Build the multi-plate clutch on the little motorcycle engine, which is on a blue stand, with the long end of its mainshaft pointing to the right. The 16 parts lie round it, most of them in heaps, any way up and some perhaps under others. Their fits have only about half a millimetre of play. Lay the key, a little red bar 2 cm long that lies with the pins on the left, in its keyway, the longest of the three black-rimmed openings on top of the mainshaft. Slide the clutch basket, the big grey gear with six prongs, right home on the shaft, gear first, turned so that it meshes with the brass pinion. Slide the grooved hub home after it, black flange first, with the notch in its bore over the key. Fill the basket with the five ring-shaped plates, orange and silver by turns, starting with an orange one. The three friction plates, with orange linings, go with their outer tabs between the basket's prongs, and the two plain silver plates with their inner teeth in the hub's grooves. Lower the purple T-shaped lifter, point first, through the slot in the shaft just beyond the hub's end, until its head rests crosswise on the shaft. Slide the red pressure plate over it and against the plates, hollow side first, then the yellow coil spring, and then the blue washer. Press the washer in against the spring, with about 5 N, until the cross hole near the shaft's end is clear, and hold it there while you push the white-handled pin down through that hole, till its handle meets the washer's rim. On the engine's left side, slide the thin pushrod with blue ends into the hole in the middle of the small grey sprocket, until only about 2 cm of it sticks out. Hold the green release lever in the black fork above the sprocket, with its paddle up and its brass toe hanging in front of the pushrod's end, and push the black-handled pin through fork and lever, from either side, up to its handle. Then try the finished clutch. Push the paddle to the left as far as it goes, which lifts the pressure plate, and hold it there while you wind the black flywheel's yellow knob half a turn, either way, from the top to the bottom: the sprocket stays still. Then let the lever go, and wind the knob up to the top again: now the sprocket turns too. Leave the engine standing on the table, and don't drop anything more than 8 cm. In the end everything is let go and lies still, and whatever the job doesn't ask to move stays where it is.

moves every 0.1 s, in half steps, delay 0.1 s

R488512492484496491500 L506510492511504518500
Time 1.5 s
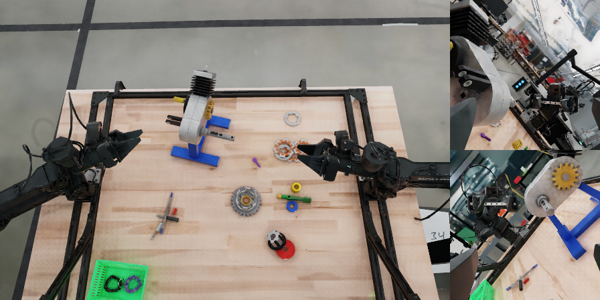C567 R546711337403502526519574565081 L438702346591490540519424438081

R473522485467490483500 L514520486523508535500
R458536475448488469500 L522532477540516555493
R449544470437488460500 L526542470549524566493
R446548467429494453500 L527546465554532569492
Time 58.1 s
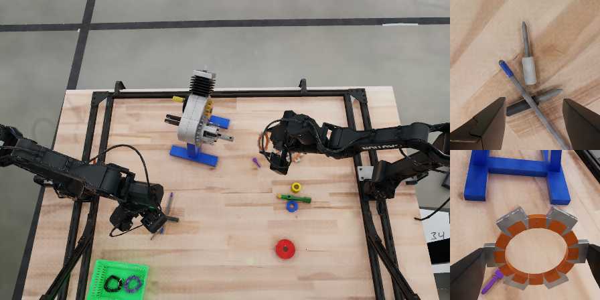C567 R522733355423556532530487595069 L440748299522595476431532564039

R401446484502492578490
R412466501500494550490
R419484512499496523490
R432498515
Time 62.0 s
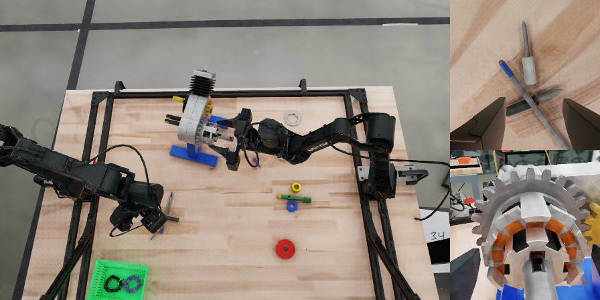C567 R486724357405515528528500596078 L440748299522595476431532564039

hold
hold
R521500494497502495500
R541502485496506489500
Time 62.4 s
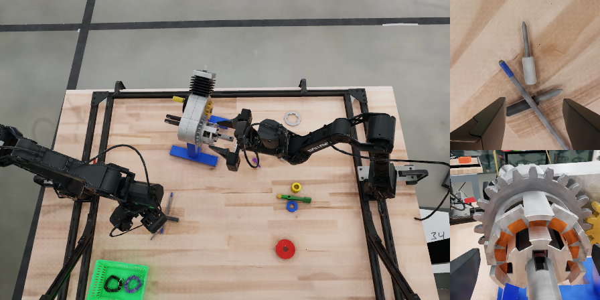C567 R487724357405516528528500596078 L440748299522595476431532564039

R558526484487516466500
R564542486478526445500
R585556504469532429495
R601562520463534424495
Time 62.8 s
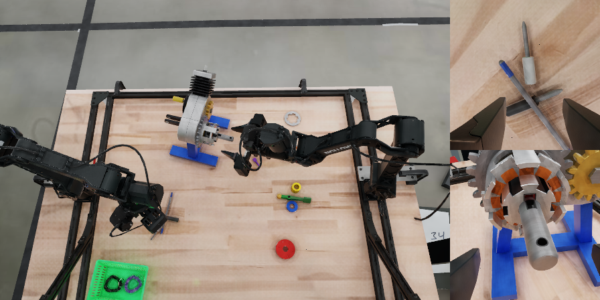C567 R499730354418544536540500592077 L440748299522595476431532564039

R611556545459532431495
R614550557461530438500
R612544566462526446500
R609542569463524450500
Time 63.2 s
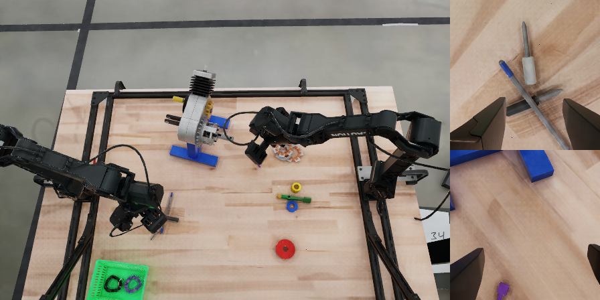C567 R521740363457584532560500580072 L440748299522595476431532564039

R608538576465522457500
R604534581466520463500
R599530579468518467500
R594526577469516471500
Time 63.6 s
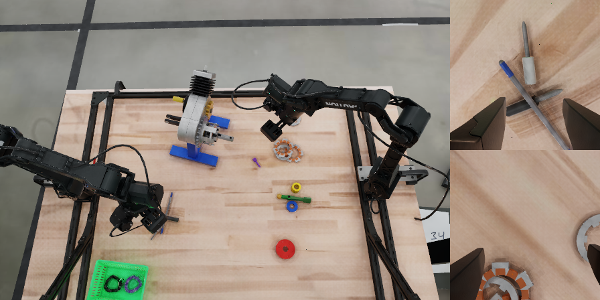C567 R542747379487598514572499570071 L440748299522595476431532564039

R569518558478512479495
R546512542485508487495
R519506518492504494500
R508502506
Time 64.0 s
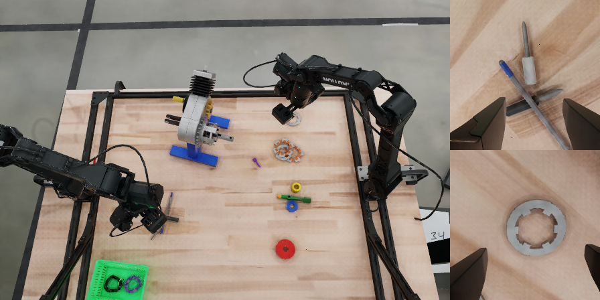C567 R555751389501600500577499564067 L440748299522595476431532564039

hold
hold
hold
R497524500
R497550500
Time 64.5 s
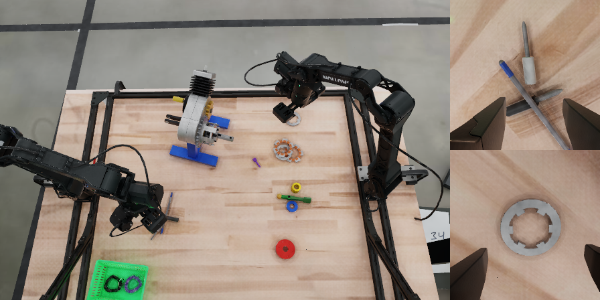C567 R555751390501600500577499564067 L440748299522595476431532564039

R500554500
R500546500
R500530500
R503520500
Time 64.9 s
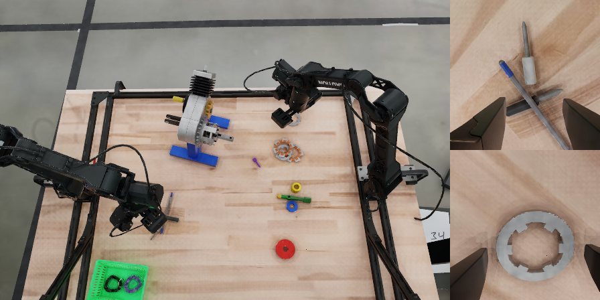C567 R555761390501600500577499564067 L440748299522595476431532564039

R501508498
hold
R500500500500502500481
R500500500500502500481
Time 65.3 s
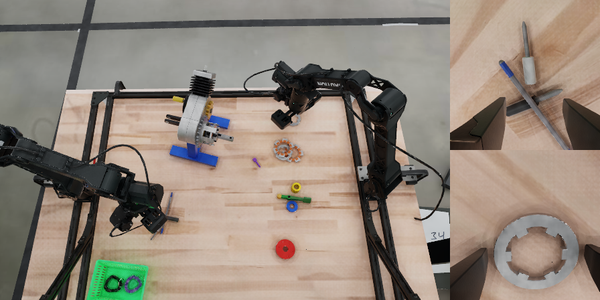C567 R555762390501600500577499564063 L440748299522595476431532564039

R500500500500500500488
R500500500500500500491
R500500500500500500491
R502500501500500500491
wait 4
R498476499502500501490
R497450495503498503490
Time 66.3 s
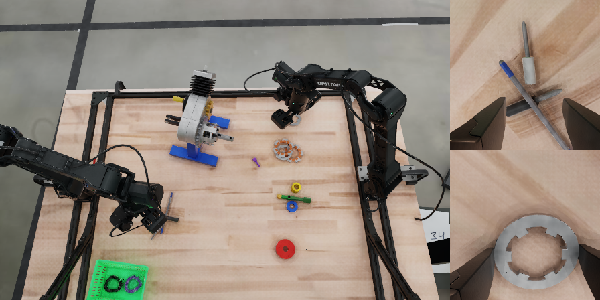C567 R555762390501600500577499564058 L440748299522595476431532564039

R476430485515494516490
R459428471526488525490
R432426453542478541490
R417426440550474553490
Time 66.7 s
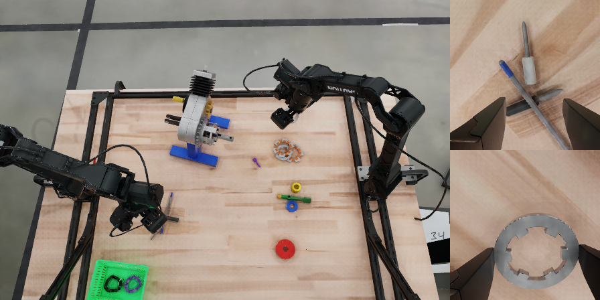C567 R549749385488599512573500569058 L440748299522595476431532564039

R409430431552470562490
R409430431551470567490
R408436429548470570490
R409442428544470572490
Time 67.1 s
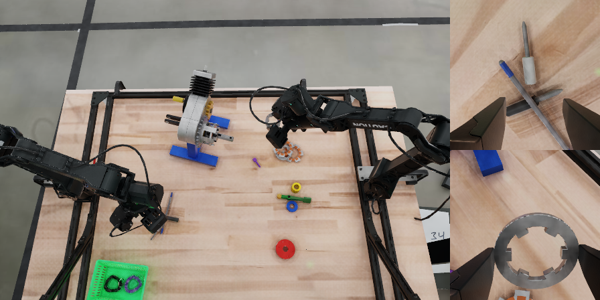C567 R531735372445575537557501582058 L440748299522595476431532564039

R410450426542470575490
R413456423537470576490
R416466432530472570490
R417470443522474563490
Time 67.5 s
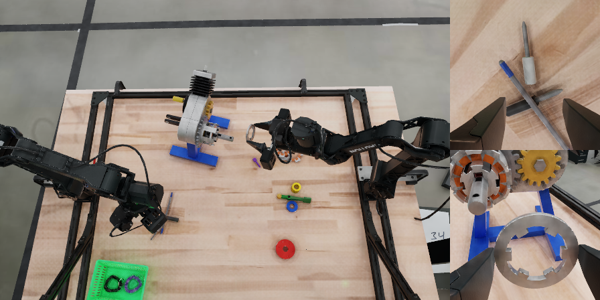C567 R513727358410526536538501593058 L440748299522595476431532564039

R423484476513486537490
R425492502505494515490
R437500515
R449498514
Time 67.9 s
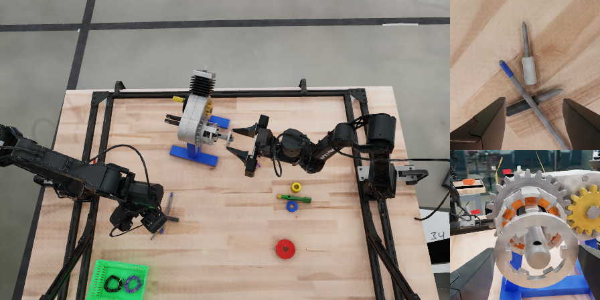C567 R497724354404502529529501596058 L440748299522595476431532564039

R472496508
R492498501
hold
hold
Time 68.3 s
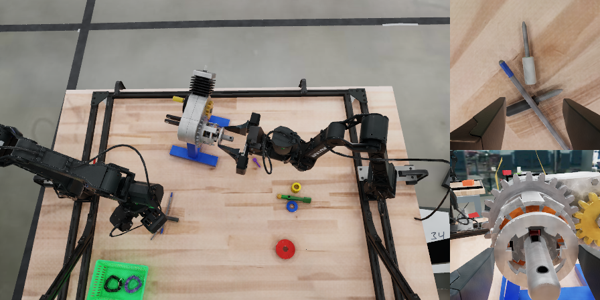C567 R492724355404502529529501596058 L440748299522595476431532564039

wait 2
R496498502502500504490
R490496502
R493498502
R494502500
R495500503
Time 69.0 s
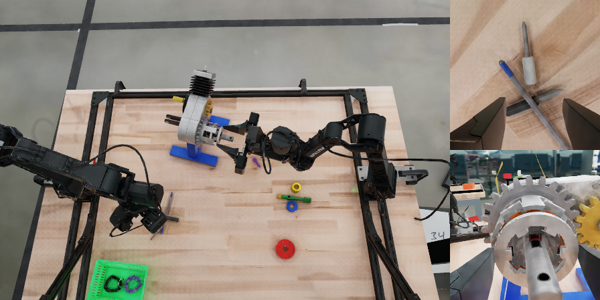C567 R491724355404500529529501596058 L440748299522595476431532564039

R493500502
R493500502
R493500502
R496502502
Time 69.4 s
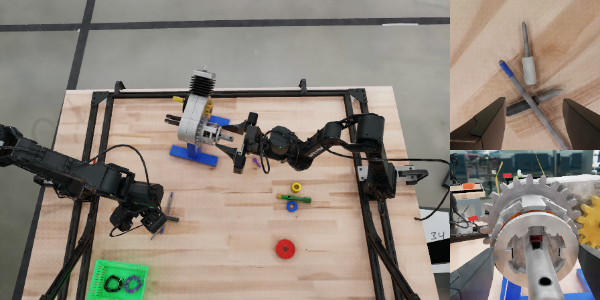C567 R490724356404500528528501596058 L440748299522595476431532564039

R500500500
R500500500
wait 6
R497498500501500498490
R497500500
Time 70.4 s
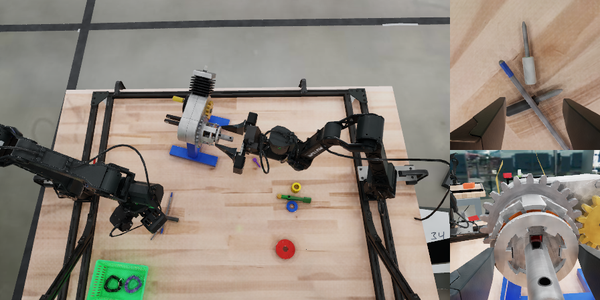C567 R490724356404500528528501596058 L440748299522595476431532564039

R496498502
R496500502
R494502500
R493500502
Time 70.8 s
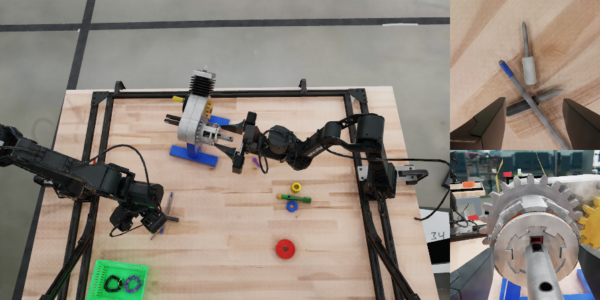C567 R489724356404501528528500596058 L440748299522595476431532564039

R492500504
R492500501
R492500501
R492500504
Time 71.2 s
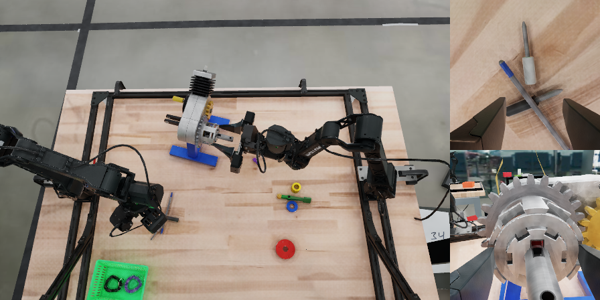C567 R488724356404501528528500596058 L440748299522595476431532564039

R495500503
hold
hold
hold
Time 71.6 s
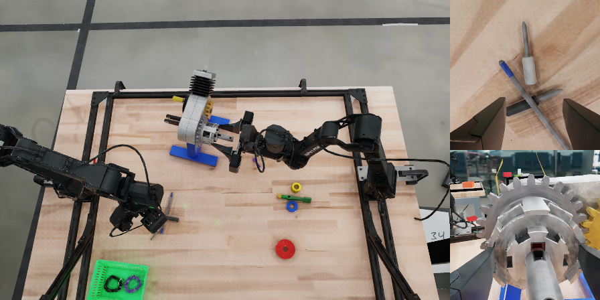C567 R487724357404501528528500596058 L440748299522595476431532564039

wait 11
R500500500500500500514
R502500501500500500510
R502500501500500500507
hold
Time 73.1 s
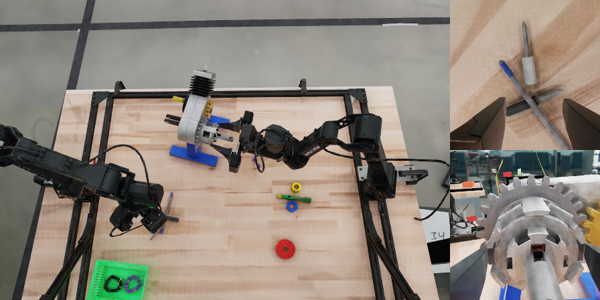C567 R487724357404501528528500596067 L440748299522595476431532564039

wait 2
R519502493494500498500
R540506484488502495500
R547518479465506483500
R542526475444510471500
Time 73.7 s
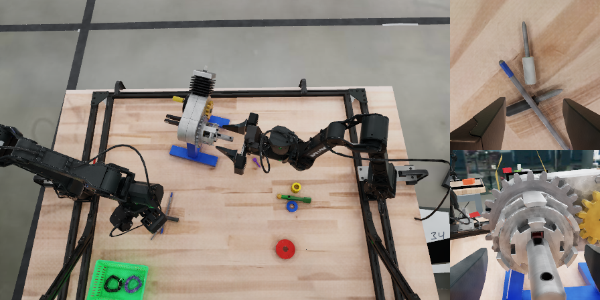C567 R492724355404505529529506596067 L440748299522595476431532564039

R547534479428516465500
R554538483422522462500
R557538488420530464500
R559536492422536465500
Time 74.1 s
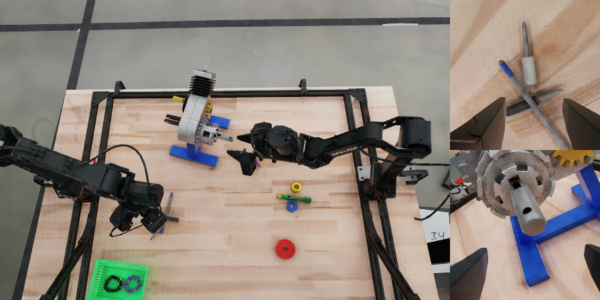C567 R502731351415543529547540579067 L440748299522595476431532564039

R561532499426542466506
R563532503428546465506
R564532508430550465505
R566530514432552466500
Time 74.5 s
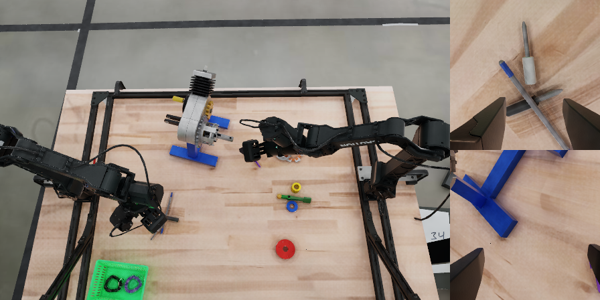C567 R515737351438575522577554533072 L440748299522595476431532564039

R568530519436556464500
R570530523440560462500
R573530525444562461500
R573530531446564459500
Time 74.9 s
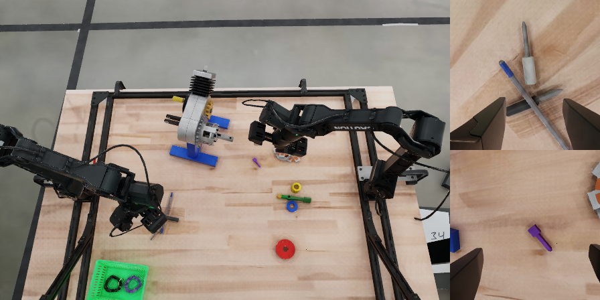C567 R529743354465594505591535478073 L440748299522595476431532564039

R572528532453562460505
R568524534457560461505
R550518527469544468500
R536512520480530478500
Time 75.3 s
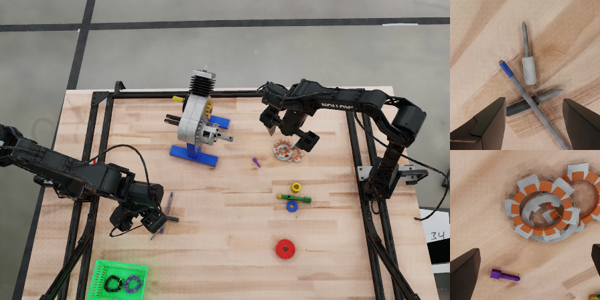C567 R543747361490598484577497436078 L440748299522595476431532564039

R515504510492514491500
R506502505497506497500
hold
hold
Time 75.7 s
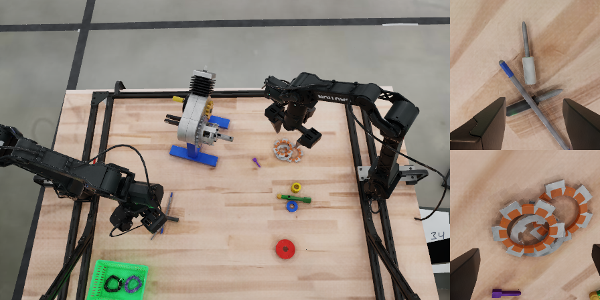C567 R546748363495598478570488429078 L440748299522595476431532564039

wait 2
R494524495499498502500
R489548491499496504500
R490554487
R495548488
R495530493
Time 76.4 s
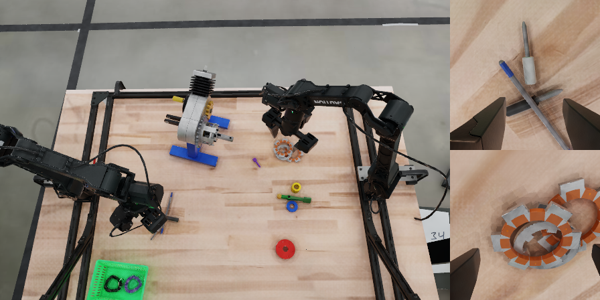C567 R544756361493597478572490431078 L440748299522595476431532564039

R498520496
R498506499
hold
R500500500498500499482
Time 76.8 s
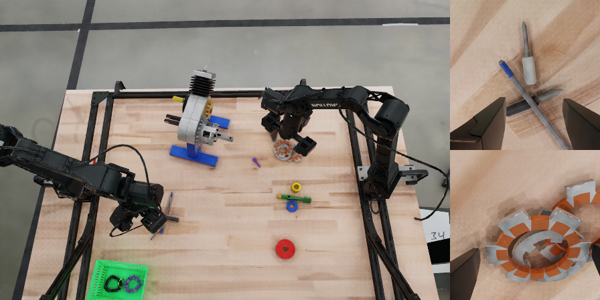C567 R544760360493597478572489431078 L440748299522595476431532564039

R500502500498500499482
R500502500500500500488
R500500500499500502491
R501500498500500500491
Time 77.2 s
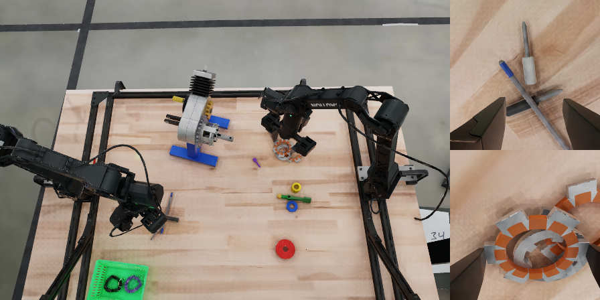C567 R544760360493597478572489431070 L440748299522595476431532564039

R501500498500500500491
hold
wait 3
R497474500500498503490
R496446499502496504490
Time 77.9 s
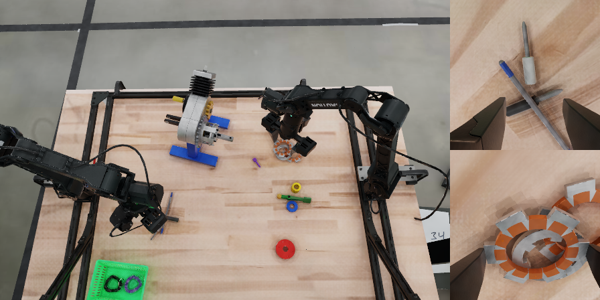C567 R544759360493597477572489431070 L440748299522595476431532564039

R477426496515486523490
R460422492525476542490
R441428489537464558490
R434430486545456564490
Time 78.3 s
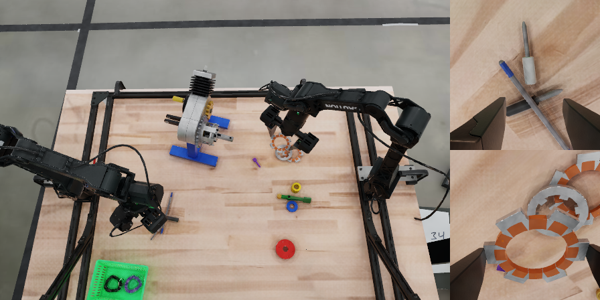C567 R539746359476596487579512440070 L440748299522595476431532564039

R432436484550454568490
R433440483552456568490
R433448483555458565490
R433450483556460564490
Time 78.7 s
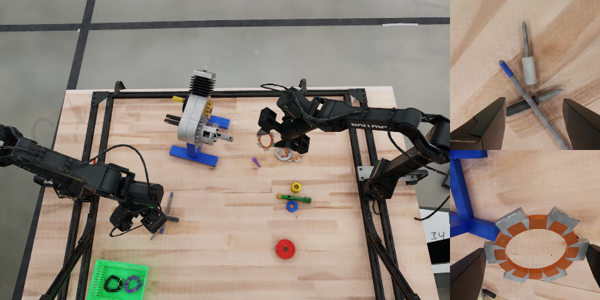C567 R525734356436577504574563478070 L440748299522595476431532564039

R435456481559462563490
R437462481562466566490
R437472481560470562490
R439474485559474558490
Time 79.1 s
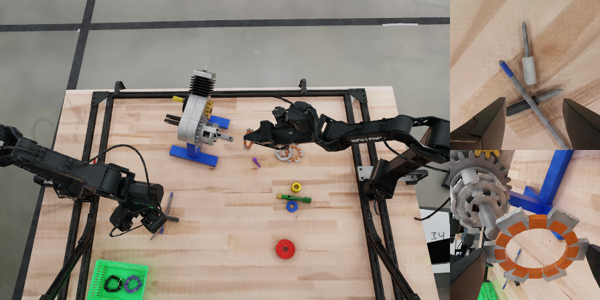C567 R512727353408538507539589526070 L440748299522595476431532564039

R432484497536484535490
R426492510517492517490
R430498517
R445498516
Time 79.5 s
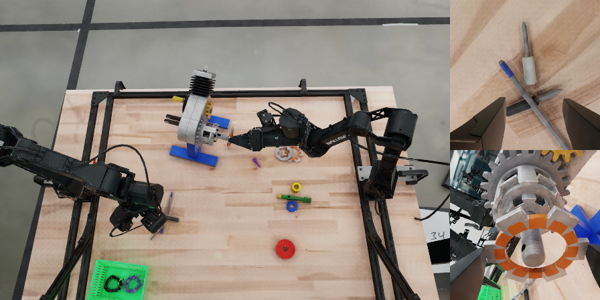C567 R498725354401516503515586548070 L440748299522595476431532564039

R469496508
R492500501
hold
hold
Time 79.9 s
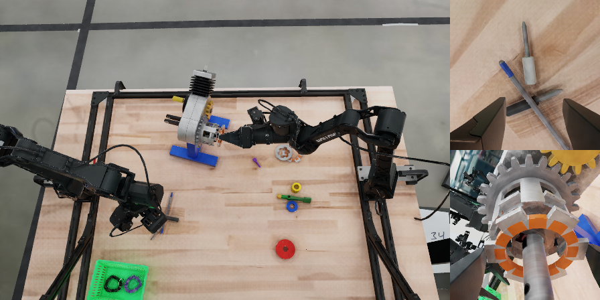C567 R493724355401515503515586549070 L440748299522595476431532564039

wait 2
R494498500500502503490
R490500499
R492498501
R493500502
R493498502
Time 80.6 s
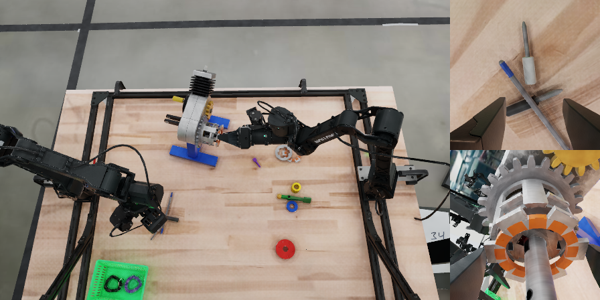C567 R491724355401514504514586549070 L440748299522595476431532564039

R494500500
R494500500
R494500500
R496500502
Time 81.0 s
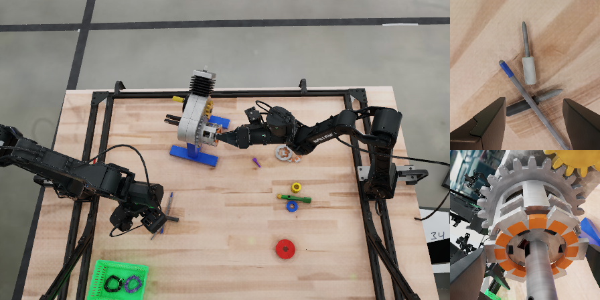C567 R490724356401514504514586549070 L440748299522595476431532564039

R496500502
R495500503
R493498502
R492500501
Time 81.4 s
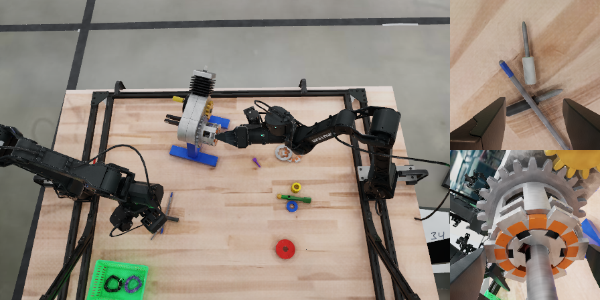C567 R489724356401514504514586549070 L440748299522595476431532564039

R490500502
R489500504
R489498504
R490498502
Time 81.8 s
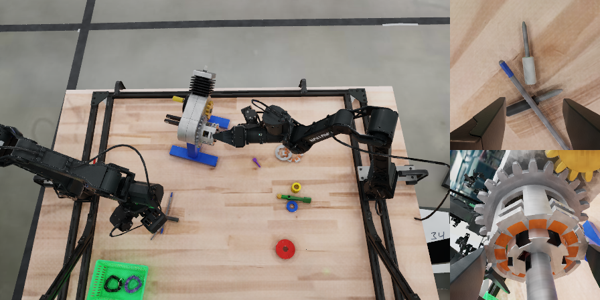C567 R488724356401514504514586549070 L440748299522595476431532564039

R490500502
R490500502
R493500502
hold
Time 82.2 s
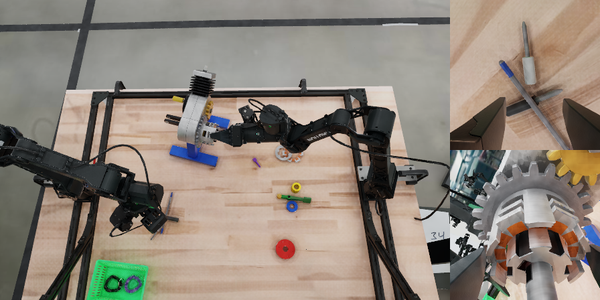C567 R486724357401514504514586549070 L440748299522595476431532564039

hold
hold
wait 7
R500500500502500501514
R500500500502500501509
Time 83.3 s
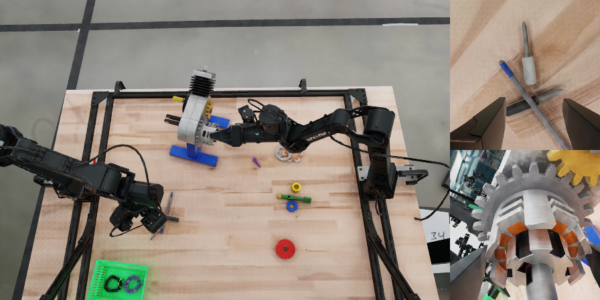C567 R486724357401514504514586549070 L440748299522595476431532564039

R500500500500500500506
hold
hold
hold
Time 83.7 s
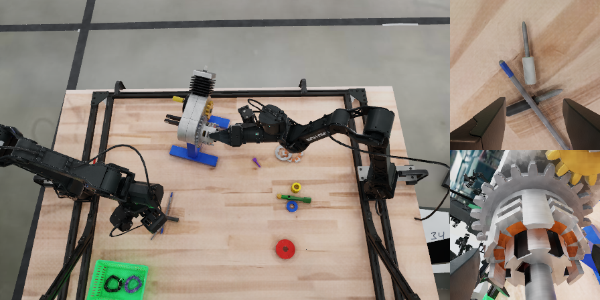C567 R486724357401514504514586549078 L440748299522595476431532564039

R524496499503500497500
R548498496505502491500
R579506494520502462500
R596510492533502436500
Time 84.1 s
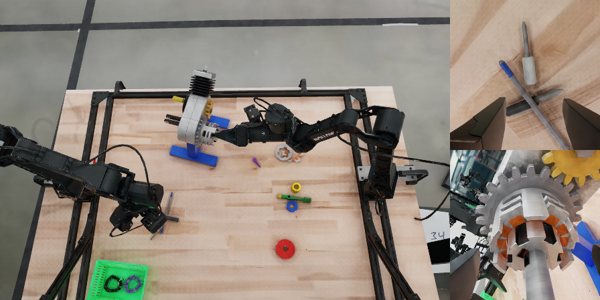C567 R492723357402519505519584551078 L440748299522595476431532564039

R607522491542492420500
R607528491543486416500
R599530495538472415494
R592538497534466414494
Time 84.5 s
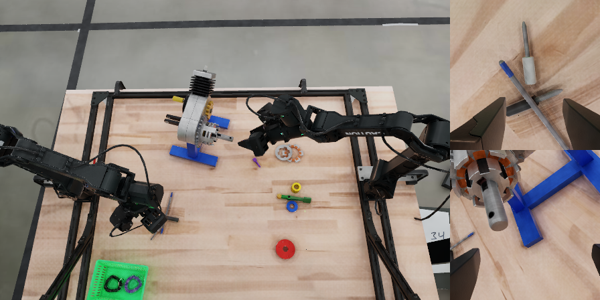C567 R513727355425565510550547573077 L440748299522595476431532564039

R582544499527456415495
R577550499523450417500
R568554503513444419500
R561556505506440421500
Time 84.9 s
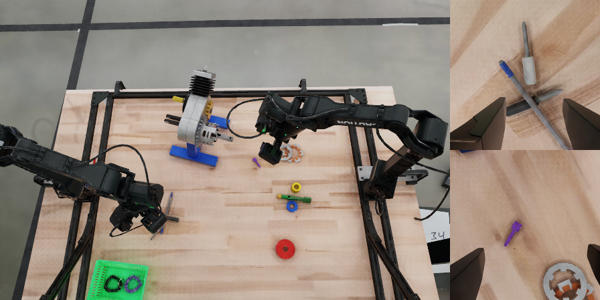C567 R529735354470595507537505593071 L440748299522595476431532564039

R553560508500440426500
R548562509494440430500
R533548507490454447495
R520532504491468464495
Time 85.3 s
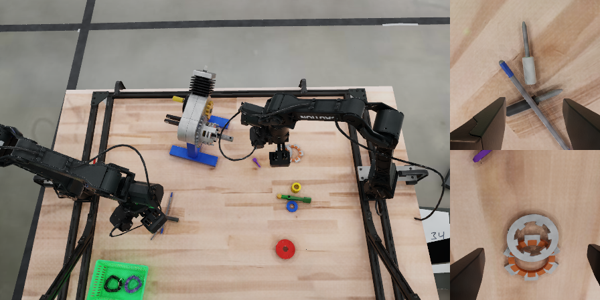C567 R539747356517599503496498600070 L440748299522595476431532564039

R509516502496486483500
R503506500500496494500
hold
hold
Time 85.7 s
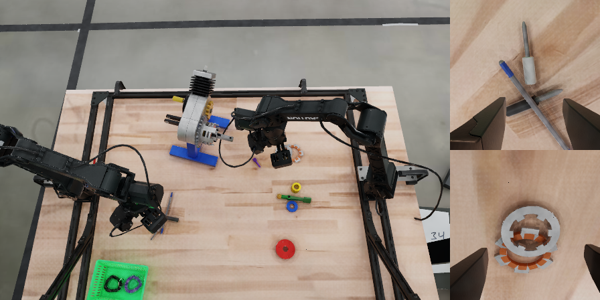C567 R540750356527596502486501599067 L440748299522595476431532564039

hold
hold
R510522501
R521546503500500497500
R523554501
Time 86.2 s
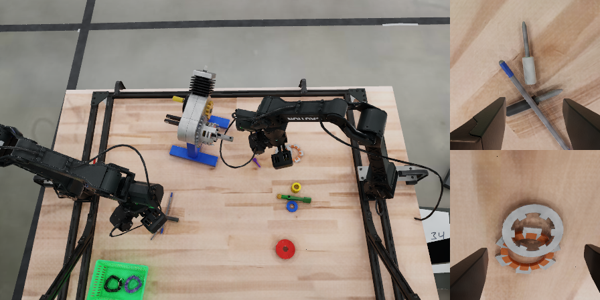C567 R542753356528596502487502599067 L440748299522595476431532564039

R517546501
R511530499
R507520498
R503510500
